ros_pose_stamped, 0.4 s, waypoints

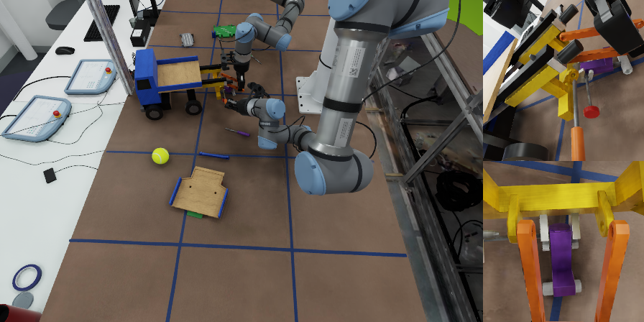R 430 -20 46, 9 -10 -99, 14 -98 11, 61. L 473 170 82, 65 -56 -52, -69 -15 -70, 13. Camera 379 1118 998, 2 -57 -82, -100 -3 0
right_pose: {position: {x: 0.4303, y: -0.0196, z: 0.0458}, orientation: {x: 0.995, y: 0.074, z: 0.040, w: 0.051}}
right_gripper: {position: 0.0608}
left_pose: {position: {x: 0.4728, y: 0.1698, z: 0.0823}, orientation: {x: -0.582, y: 0.648, z: -0.487, w: 0.063}}
left_gripper: {position: 0.0126}

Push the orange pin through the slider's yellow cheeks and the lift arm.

right_pose: {position: {x: 0.4323, y: -0.0196, z: 0.0378}, orientation: {x: 0.995, y: 0.074, z: 0.040, w: 0.051}}
right_gripper: {position: 0.0206}
left_pose: {position: {x: 0.4728, y: 0.1698, z: 0.0823}, orientation: {x: -0.579, y: 0.649, z: -0.489, w: 0.062}}
left_gripper: {position: 0.0003}
